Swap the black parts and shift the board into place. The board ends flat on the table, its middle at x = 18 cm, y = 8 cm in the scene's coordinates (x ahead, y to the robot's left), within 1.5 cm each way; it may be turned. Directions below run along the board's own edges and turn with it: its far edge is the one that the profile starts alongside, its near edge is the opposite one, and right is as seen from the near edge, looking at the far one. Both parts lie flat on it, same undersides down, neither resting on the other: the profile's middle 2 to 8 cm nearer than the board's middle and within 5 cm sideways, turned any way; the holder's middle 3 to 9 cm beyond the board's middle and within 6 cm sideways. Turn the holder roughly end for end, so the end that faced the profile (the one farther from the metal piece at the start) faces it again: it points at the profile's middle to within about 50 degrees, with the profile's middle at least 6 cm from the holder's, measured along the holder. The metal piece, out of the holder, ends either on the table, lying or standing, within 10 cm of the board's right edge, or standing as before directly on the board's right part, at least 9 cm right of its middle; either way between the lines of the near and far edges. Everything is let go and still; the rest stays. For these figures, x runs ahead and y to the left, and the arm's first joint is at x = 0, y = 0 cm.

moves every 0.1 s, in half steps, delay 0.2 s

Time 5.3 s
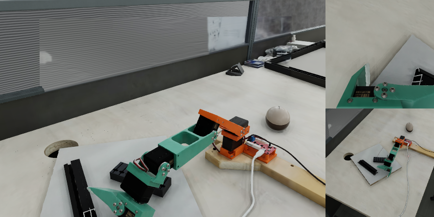C524 R480578311454578457579513440085

R508512577542492472500
R509514579539494469500
R509510574533494469500
R510508565525496472500
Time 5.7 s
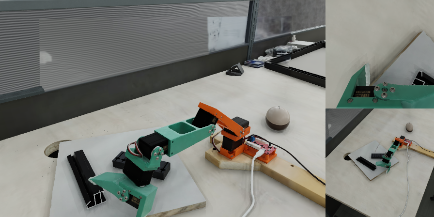C524 R483579322471593479587516454085

R507508560520498475500
R504510546516500481500
R503508538511504485500
R506500508504502494500
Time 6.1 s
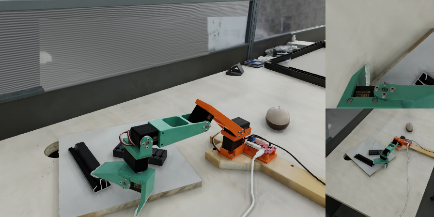C524 R485580332488599494593509464085

R507494486498502501500
R506488489498502501500
R501476497497502503500
R498460512495504509500
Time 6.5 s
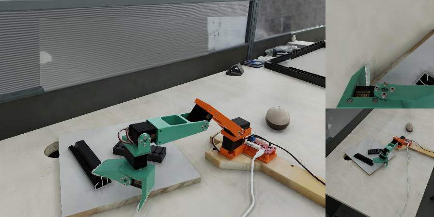C524 R486579333490599496594508466085

R496448517494504511500
R495454541499492509500
R489468563507484506500
R483484589510478513500
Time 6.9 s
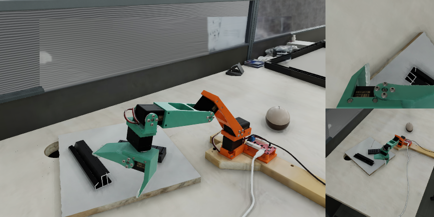C524 R486570334483598492594513468085

R476498605514472523500
R481506616523472525500
R483506617528472527500
R485504616537474522500
